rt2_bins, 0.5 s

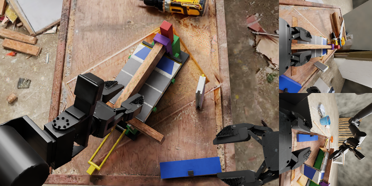R 219 -131 86, 24 90 -37, 97 -25 1, 66. L 434 16 125, 48 -57 -67, -76 -65 0, 40. Camera 141 -52 849, 36 5 -93, -29 -94 -17

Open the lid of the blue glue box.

0 122 146 111 121 130 134 52 128 128 128 128 128 128 131
